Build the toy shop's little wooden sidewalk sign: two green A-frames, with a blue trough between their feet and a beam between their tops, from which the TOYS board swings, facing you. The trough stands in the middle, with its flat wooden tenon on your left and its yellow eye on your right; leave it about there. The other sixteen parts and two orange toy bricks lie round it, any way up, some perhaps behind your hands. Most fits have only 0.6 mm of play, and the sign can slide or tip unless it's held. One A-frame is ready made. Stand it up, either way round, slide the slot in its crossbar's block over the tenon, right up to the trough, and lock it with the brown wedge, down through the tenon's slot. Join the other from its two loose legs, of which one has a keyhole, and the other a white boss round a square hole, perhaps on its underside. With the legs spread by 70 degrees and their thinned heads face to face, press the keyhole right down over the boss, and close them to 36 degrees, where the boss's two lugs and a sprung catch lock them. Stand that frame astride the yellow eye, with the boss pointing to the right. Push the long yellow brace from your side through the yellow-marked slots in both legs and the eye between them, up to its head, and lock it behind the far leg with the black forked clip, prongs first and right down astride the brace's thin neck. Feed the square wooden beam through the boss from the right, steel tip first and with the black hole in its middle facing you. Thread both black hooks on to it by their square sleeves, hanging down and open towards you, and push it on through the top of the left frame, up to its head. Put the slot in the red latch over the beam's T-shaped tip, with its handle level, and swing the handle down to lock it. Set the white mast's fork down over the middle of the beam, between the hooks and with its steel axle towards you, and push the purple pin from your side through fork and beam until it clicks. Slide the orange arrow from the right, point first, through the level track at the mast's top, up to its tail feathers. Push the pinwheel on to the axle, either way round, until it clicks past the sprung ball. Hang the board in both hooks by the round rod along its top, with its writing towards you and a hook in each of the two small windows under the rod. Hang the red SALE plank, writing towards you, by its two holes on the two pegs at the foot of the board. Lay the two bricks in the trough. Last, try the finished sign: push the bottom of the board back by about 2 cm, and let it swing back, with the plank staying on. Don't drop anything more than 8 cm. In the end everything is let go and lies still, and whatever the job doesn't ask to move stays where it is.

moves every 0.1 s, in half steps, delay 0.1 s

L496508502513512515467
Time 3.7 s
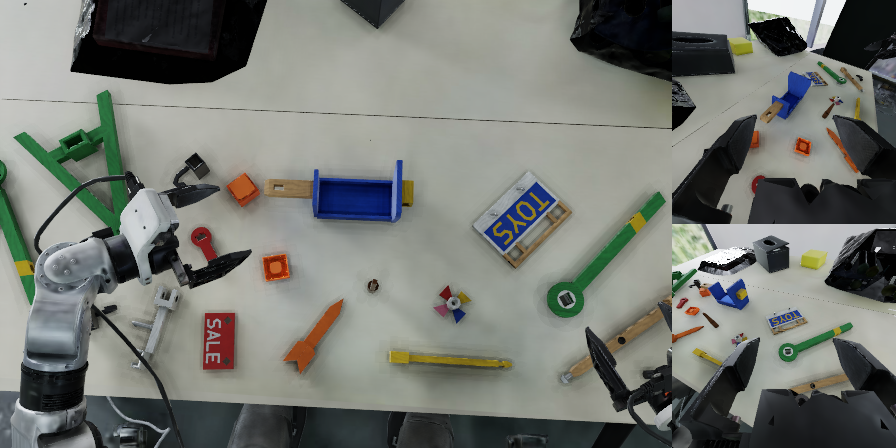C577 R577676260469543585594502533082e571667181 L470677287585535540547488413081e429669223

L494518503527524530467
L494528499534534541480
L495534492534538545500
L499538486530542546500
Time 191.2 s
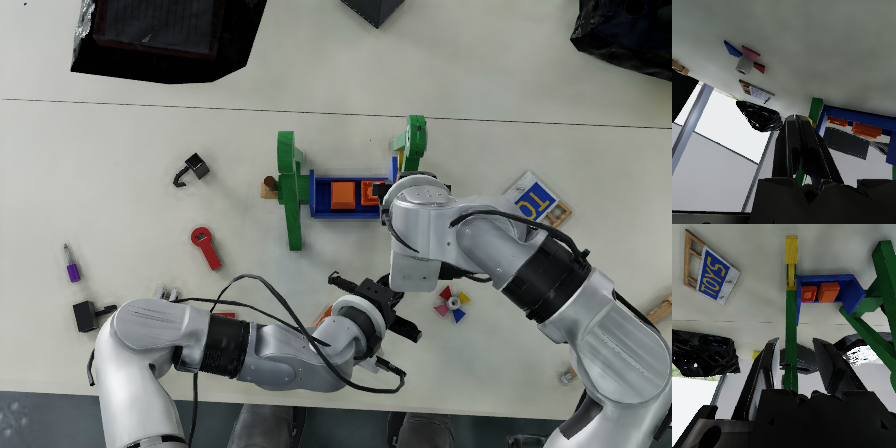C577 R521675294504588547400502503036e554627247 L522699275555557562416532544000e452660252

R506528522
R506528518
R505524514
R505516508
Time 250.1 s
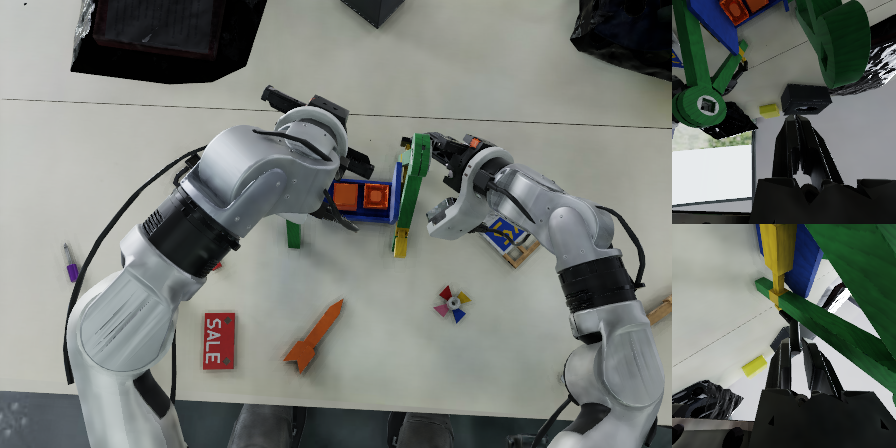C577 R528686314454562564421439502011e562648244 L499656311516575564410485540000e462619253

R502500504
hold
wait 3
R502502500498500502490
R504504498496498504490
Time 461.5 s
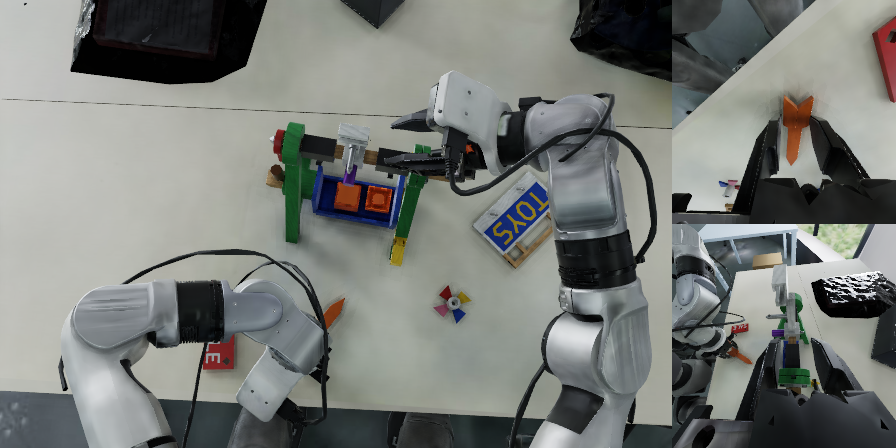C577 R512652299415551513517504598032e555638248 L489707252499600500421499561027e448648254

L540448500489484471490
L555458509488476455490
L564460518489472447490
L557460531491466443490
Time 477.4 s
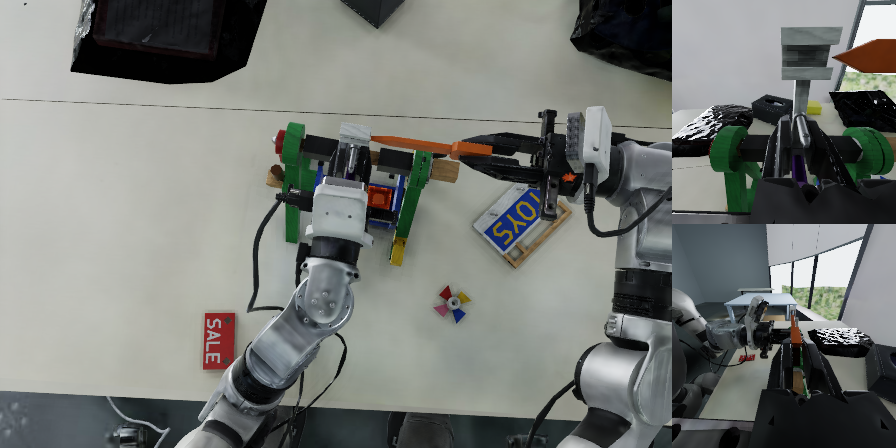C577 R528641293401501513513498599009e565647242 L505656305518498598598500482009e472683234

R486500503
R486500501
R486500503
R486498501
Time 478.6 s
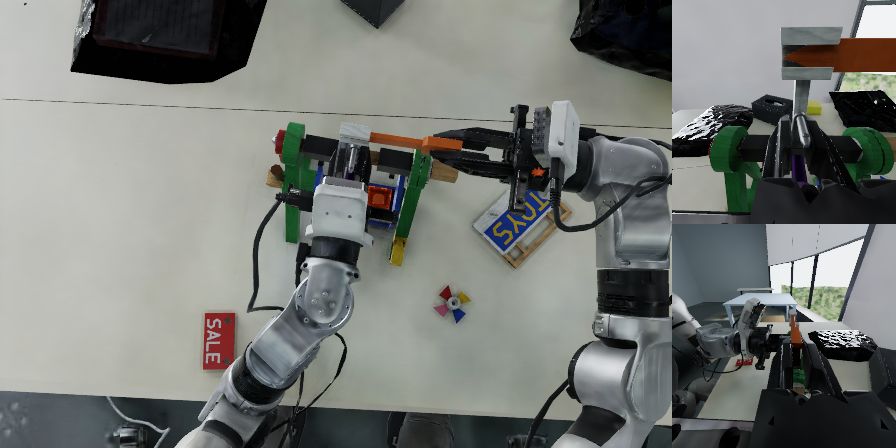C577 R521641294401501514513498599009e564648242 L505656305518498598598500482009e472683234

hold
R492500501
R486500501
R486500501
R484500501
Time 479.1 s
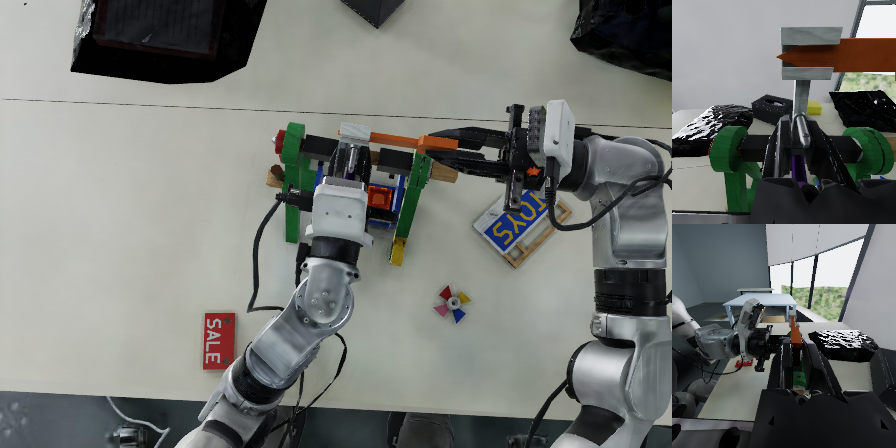C577 R520641295401501514514498599009e564648242 L505656305518498598598500482009e472683234

R484500501
R484500501
R484500501
R482500502
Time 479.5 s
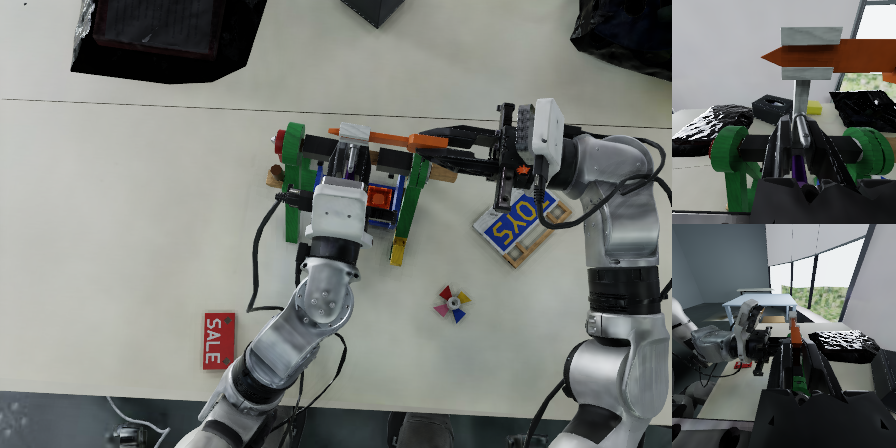C577 R518641295401501514514499599009e564648243 L505656305518498598598500482009e472683234

R484500501
R482500502
R482500502
R484500501
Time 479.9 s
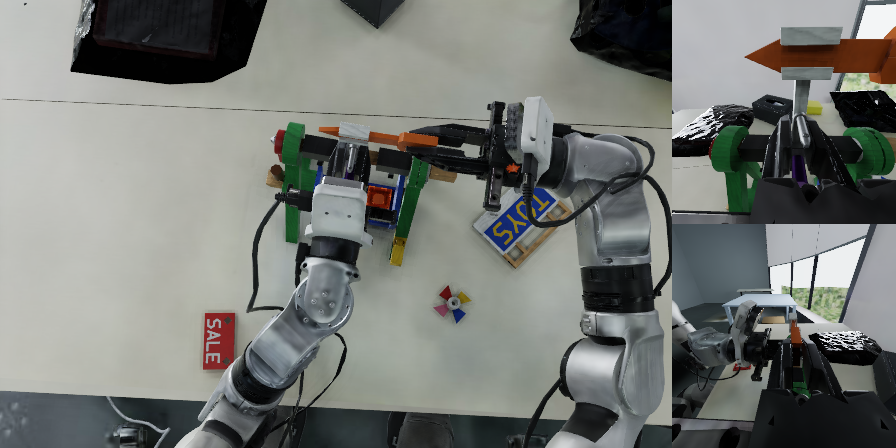C577 R515641295401501514514499599009e563649243 L505656305518498598598500482009e472683234

R482500502
R482500502
R482500502
R482500502
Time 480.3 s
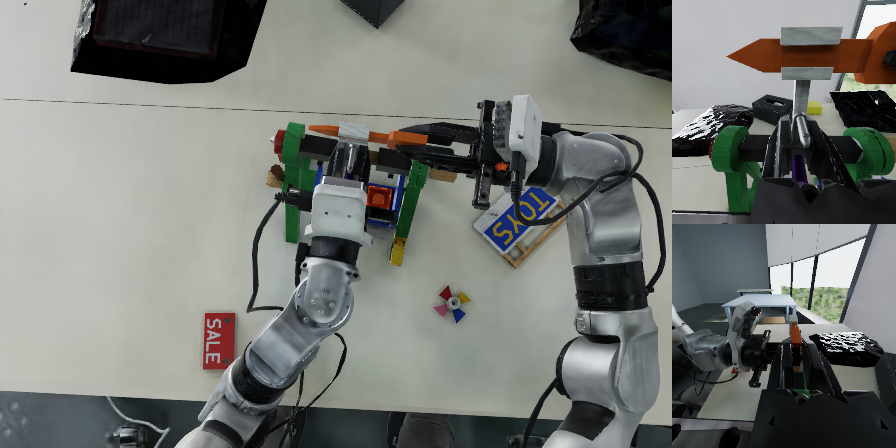C577 R513641296401500514514499599009e562649244 L505656305518498598598500482009e472683234

R480500502
R482500502
R482500502
R482498502
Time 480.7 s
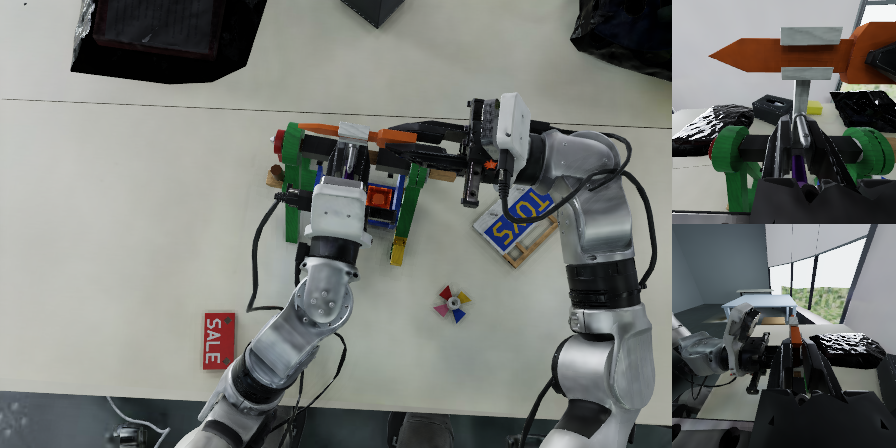C577 R511641296401500514514499599009e561649244 L504656305518498598598500482009e472683234

R486498501
R490500499
R494500499
R496500498
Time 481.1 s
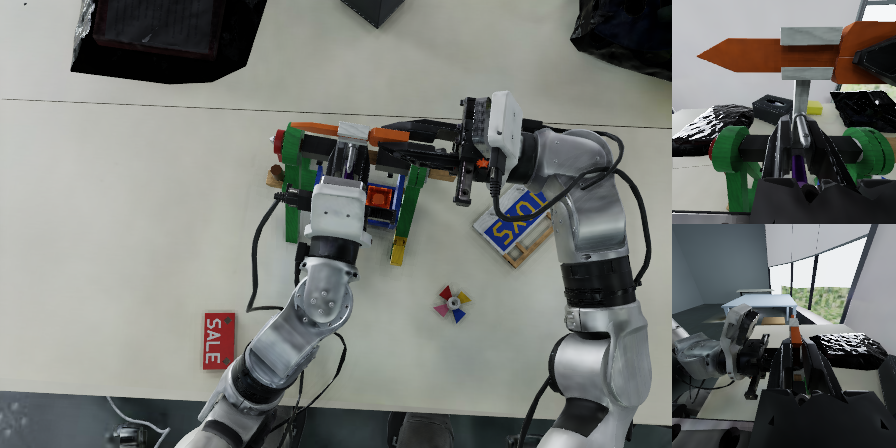C577 R509641297401500514514499599009e560649245 L504656305518498598598499482009e472683234

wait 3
R500500500
hold
hold
R500500500500500502524
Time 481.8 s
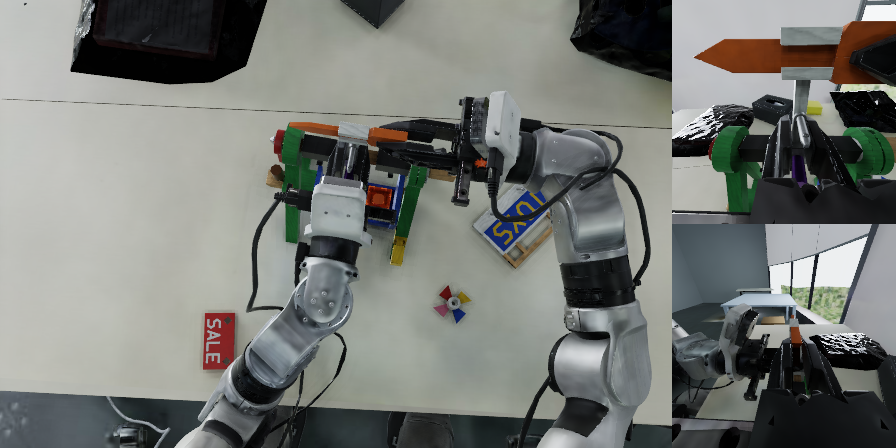C577 R509641297401501514514499599009e560649245 L504656305518498598598499482009e472683234

R500500500500500502524
R502498500500502500518
R504498502
hold
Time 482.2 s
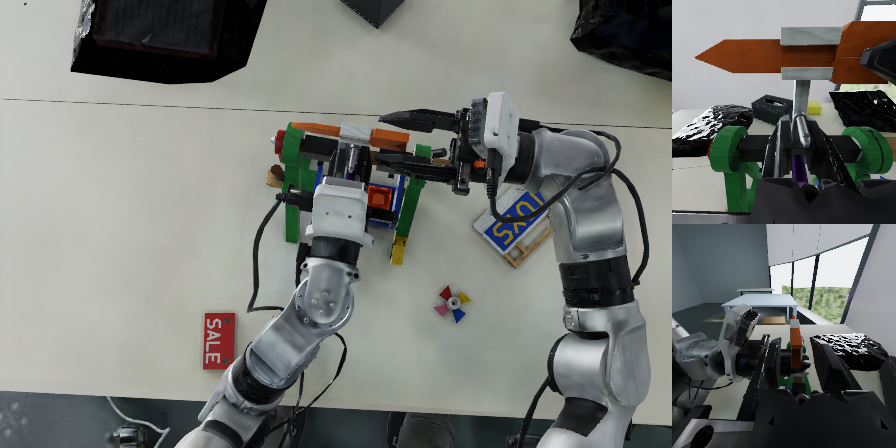C577 R509641296401501513513498599031e560649245 L505656305518498598598500482009e472683234

hold
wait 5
L500500500500500500524
L500500500500500500524
L500500500500500500519
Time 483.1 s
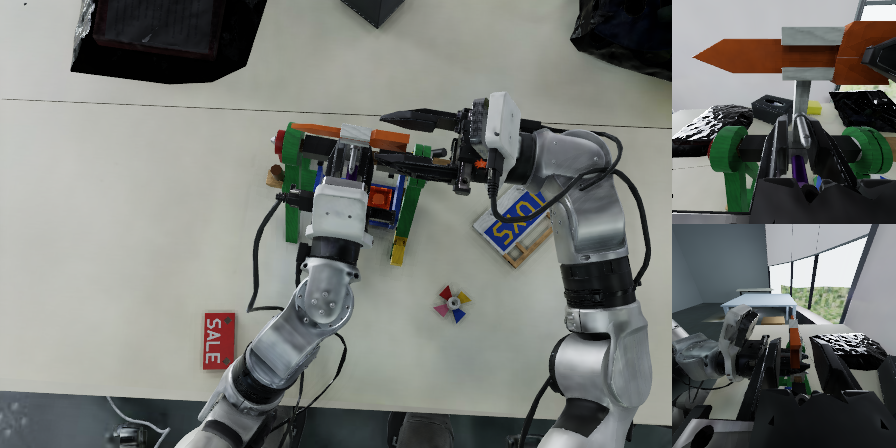C577 R509641296401501514514499599031e561649245 L505656305518498598598500482021e472683234

hold
hold
hold
hold
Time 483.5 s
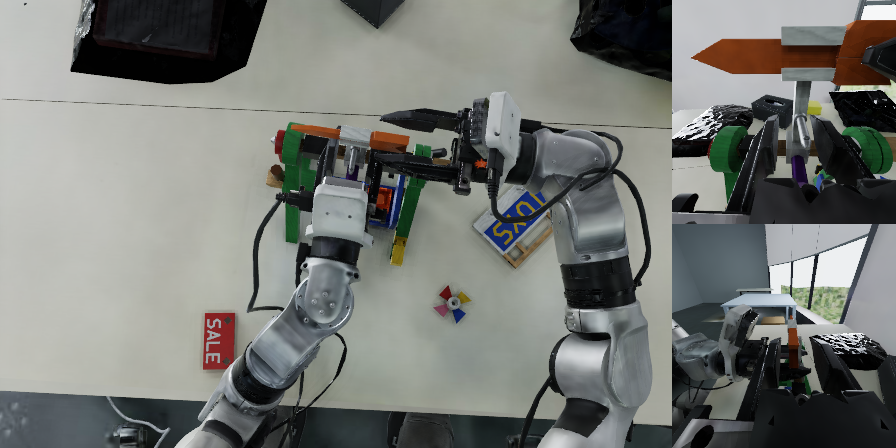C577 R509641296401501514514499599031e561649245 L505656305518498598598500482032e472683234

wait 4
R520500496
R539500493
R553500489 L496490482
R553498489 L493478466
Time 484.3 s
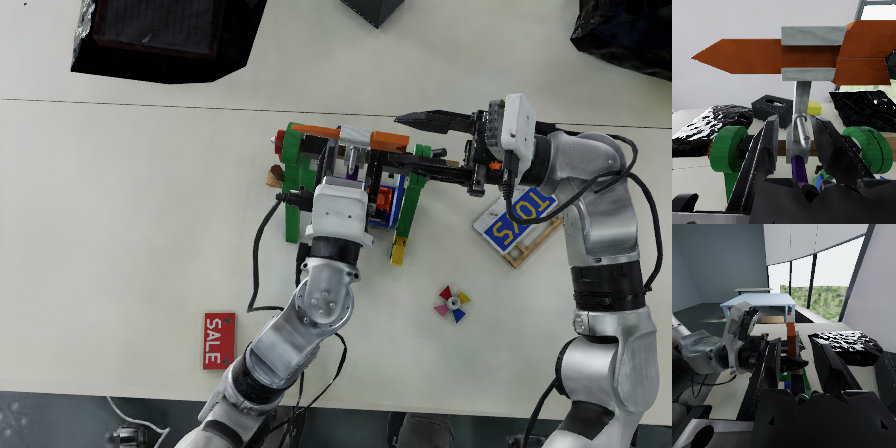C577 R513641296401501515515499599031e562649244 L505656305518498598598500482032e472683234

R534498493 L492472453
R514498497 L490474451
L491486449498504502500
L491498449497510506500
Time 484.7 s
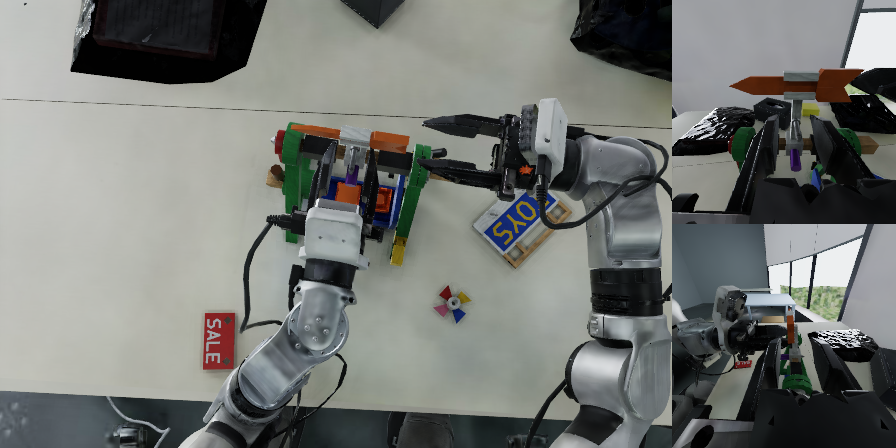C577 R519641295401501515515499599031e564648242 L503650298518497598598499482032e473684233

L511526447493524511500
L531548447487536515500
L560566451479546516500
L578568453475548514500
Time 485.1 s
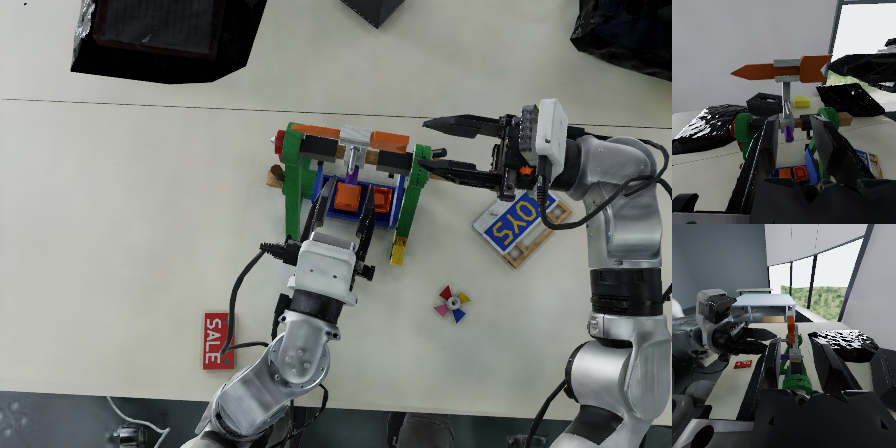C577 R519641295401501514514499599031e564648242 L505654289532502595595503468032e471685230

L582588455463546517500
L578608453456542522500
L554630449446532529500
L531644445445524535500
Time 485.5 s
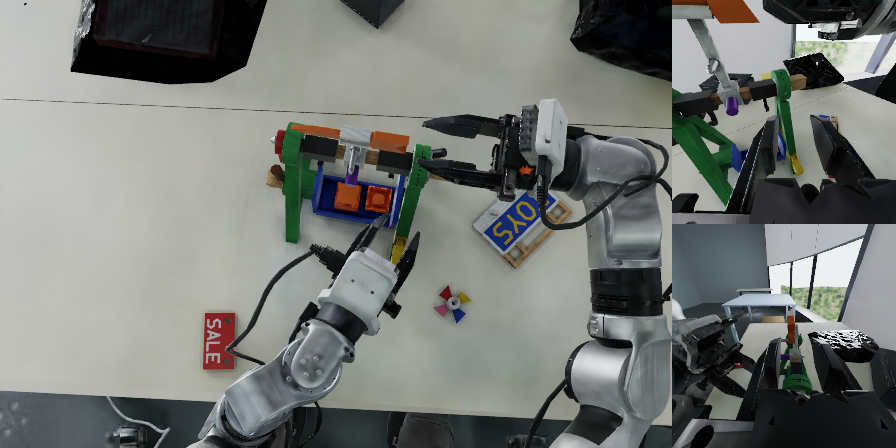C577 R519641295401501514514499599031e564648242 L518668282553524581583503444032e472686228

L531640437445522537500e515504485
L538632432447522537500e510498499
L562606428455528534500
L576584431464532529500
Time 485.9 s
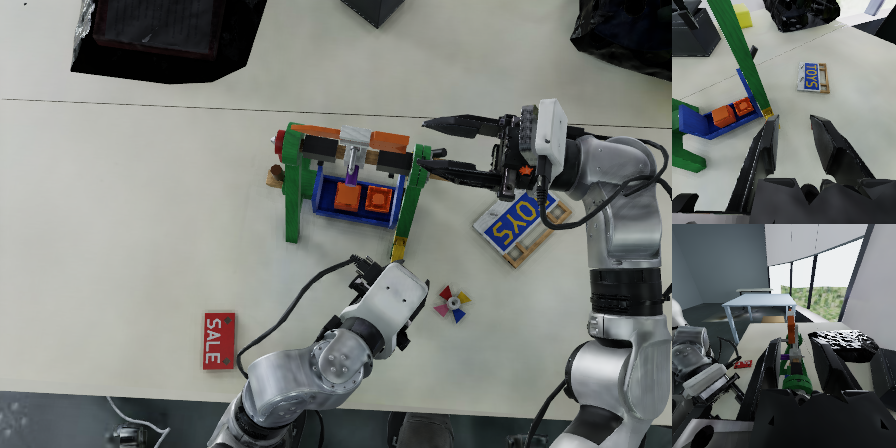C577 R519641295401501514514499599031e564648242 L524690272554557562575501434032e475686226

L564554446478524522500
Re502494500 L531534469487512513500e513494507
L516520480493508509500
L509512487494506505500
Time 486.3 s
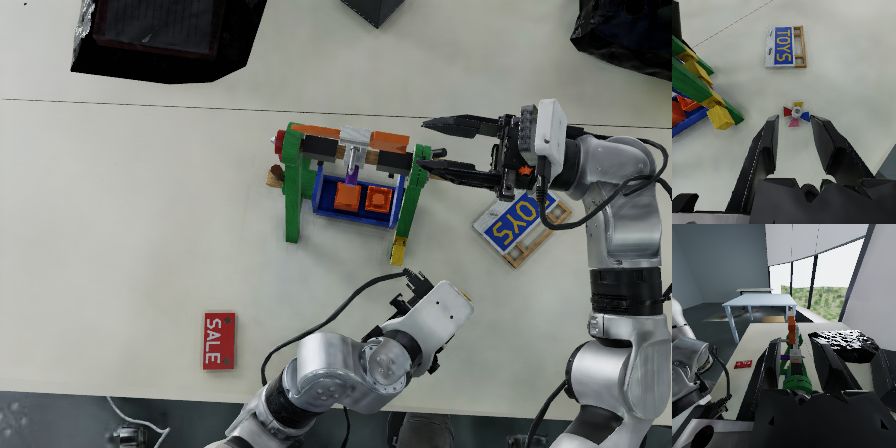C577 R518641295401501514514498599031e564648243 L533698265553570548567500426032e479684228

L507510489
L505504492
L503502494
L502502496
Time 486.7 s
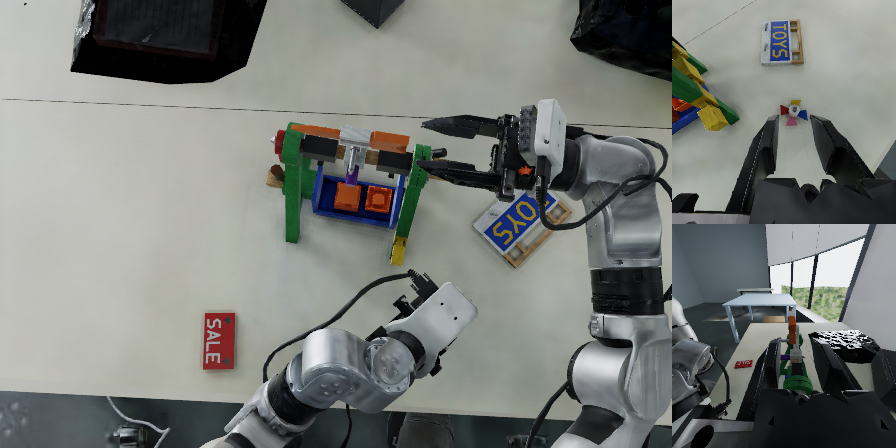C577 R518641295401501514514499599031e564648242 L533699264553571546566500425032e479684229

L503502494
L502502496
hold
hold
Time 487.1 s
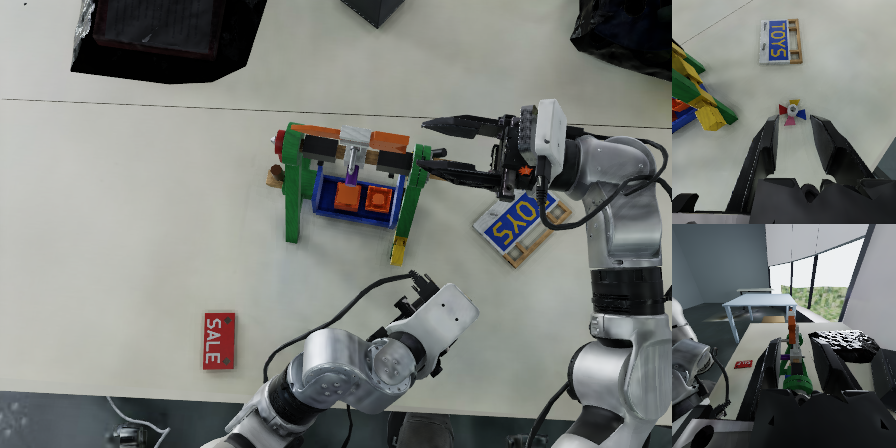C577 R519641295401501514514499599031e564648242 L534699264553572546566500424032e479684229

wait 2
L506514503
L511528507
L513534513
L511530515
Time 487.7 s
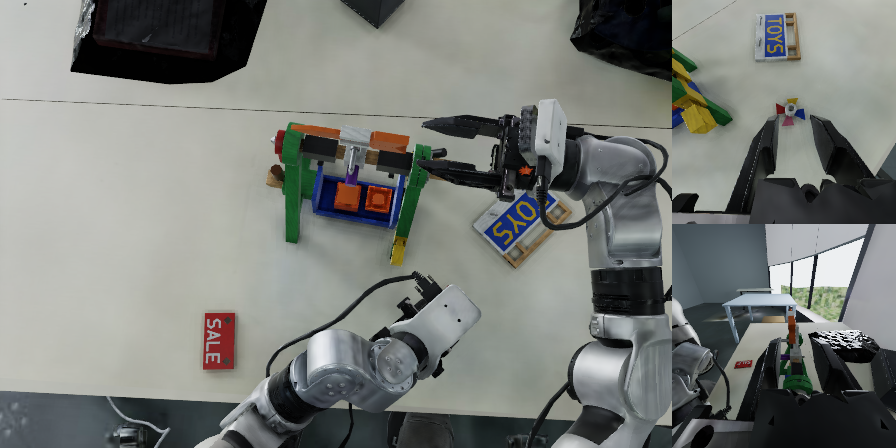C577 R519641295401501514514499599031e564648242 L535702264553572544565499424032e478684230

L511524513
L505514512
L503510510e487496515
L501510512e487494515
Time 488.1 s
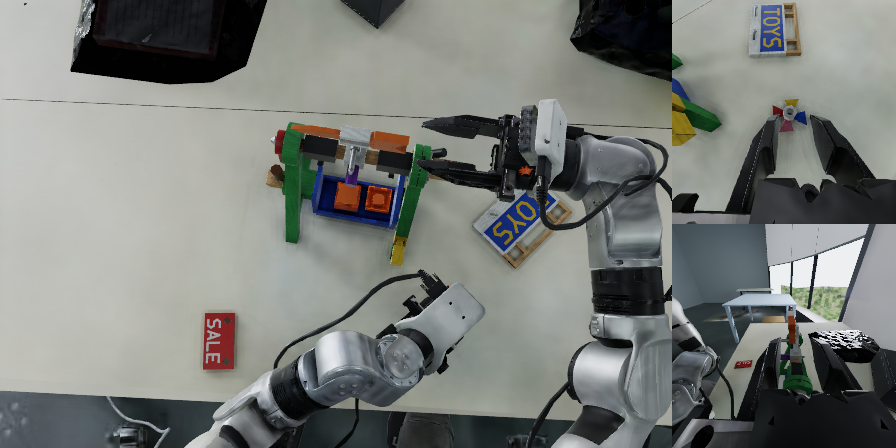C577 R519641295401501514514499599031e564648242 L537706265553572544565499424032e476684231

L505514510
L507512509
L505514512
L501510514
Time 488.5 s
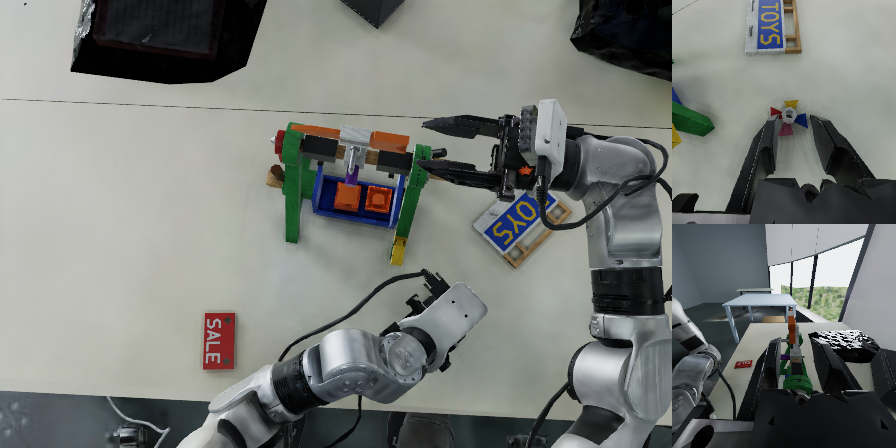C577 R519641295401501514514499599031e564648242 L538708265553572544564499424032e475683233

L499504512
L495498510
L495498510
L495496508
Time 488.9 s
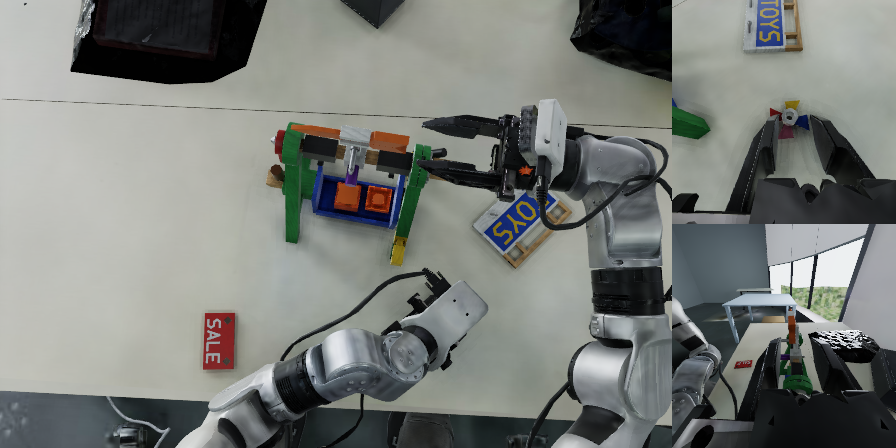C577 R519641295401501514514499599031e564648242 L539710266553573544565499424032e475683233

L497496508
L499496508
L499496506
L500496504
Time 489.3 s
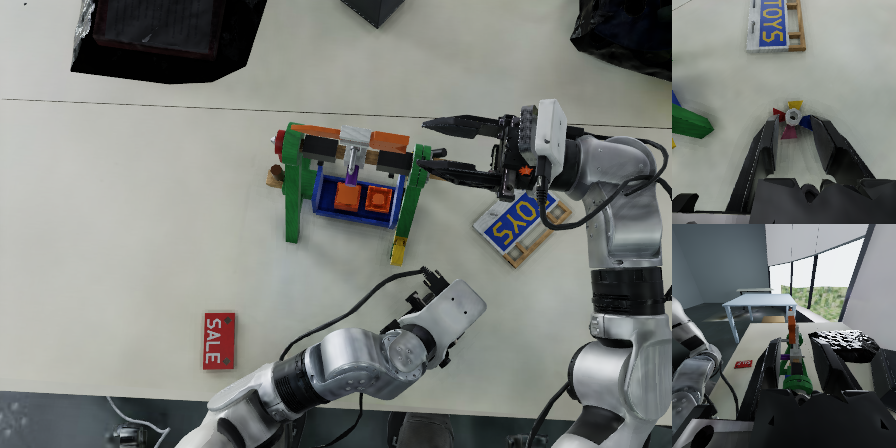C577 R519641295401501514514499599031e564648242 L538710266553572545565500424032e474683233

hold
hold
L500500500500500500467
L500500500500500500467
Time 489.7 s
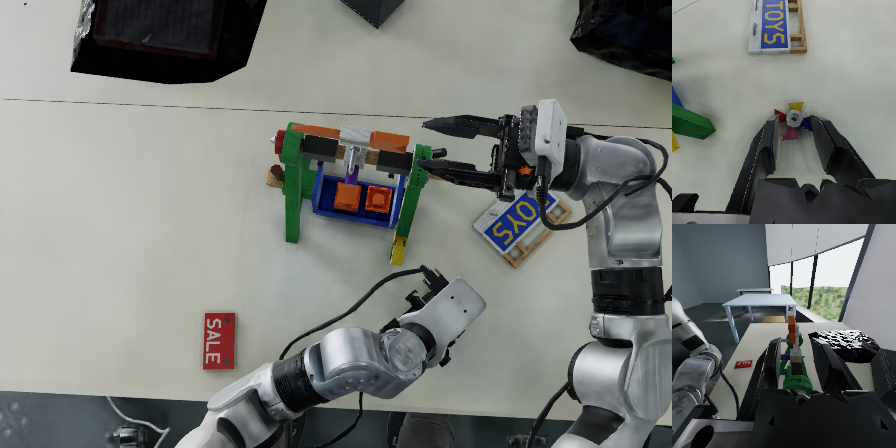C577 R519641295401501514514499599031e564648242 L538709267553572545565500424025e474683234

L500500500500500500480
L500500500500500500485
L500500500500500500485
L500500500500500500485
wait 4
R486500501 L495474494
R472498502 L489446491
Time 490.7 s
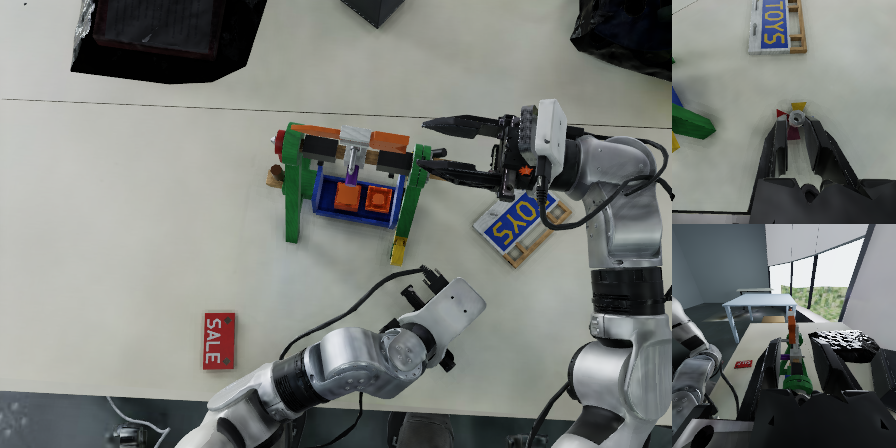C577 R519641295401501514514499599031e564648242 L538709267553572545566500424015e475683234

R460496502500500498500 L476448504
R456496502 L464466521
R468496501 L461472538505498493490
R482500500 L473462540509498483490
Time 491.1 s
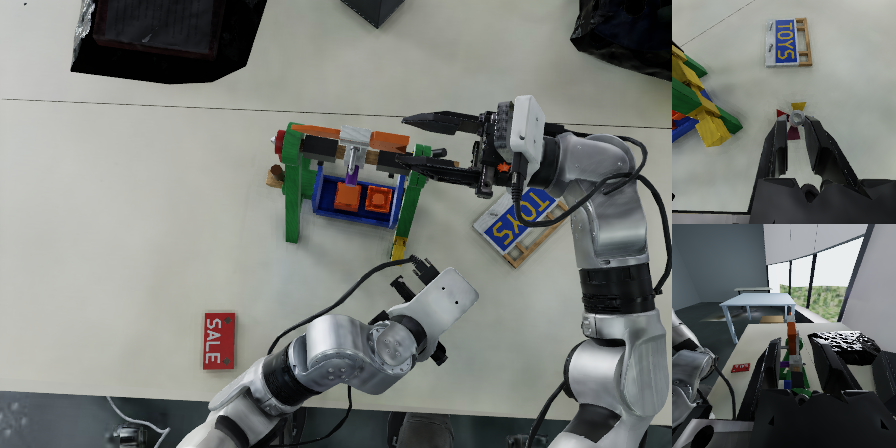C577 R513640296401502515515498599031e563648243 L533701270552571547566501425015e474682235

R494500499 L485428539521494466490e447494517
R496500498 L490402541532492455490e445498509
R496500498 L487386529539492446490
R496500498 L480386520541492446490
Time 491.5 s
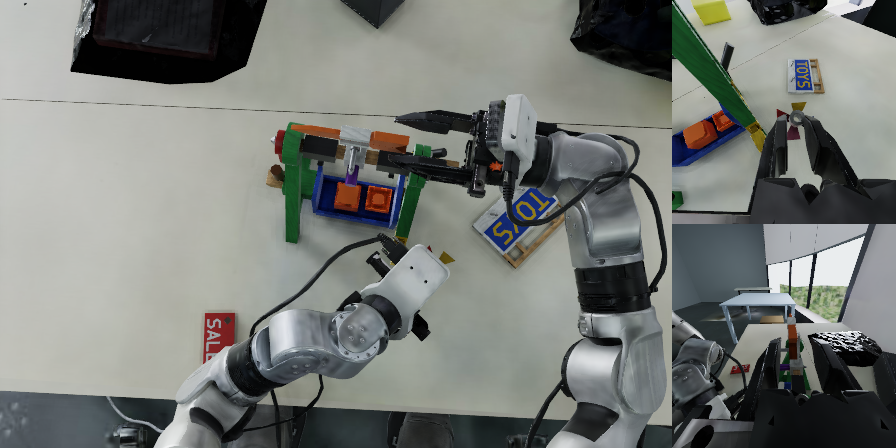C577 R512640296401502515515498599031e563648243 L529689277562553558569498428015e465681237

L461390513546490450490
L452392504550492451490
L443398489557496461490
L442402477561500469490
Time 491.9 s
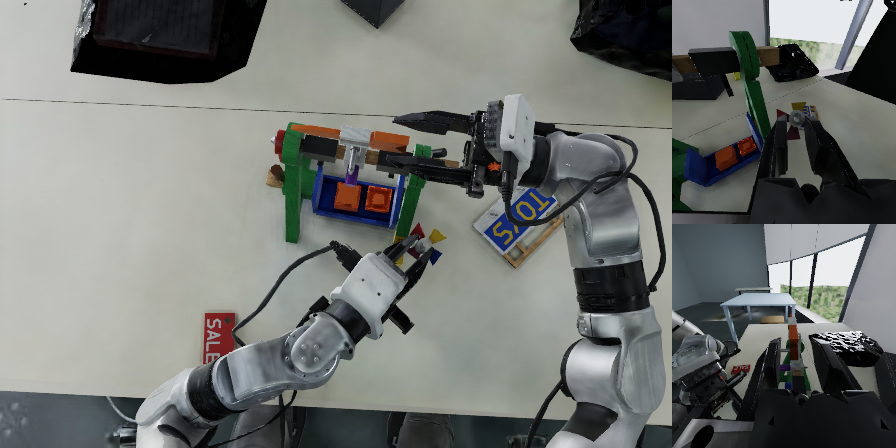C577 R512640296401502515515499599031e563648243 L523673280569517571572497431015e454683231

L451412466567506484490
L460422461568510496490
L475438462567514512490
L483450463564514520490
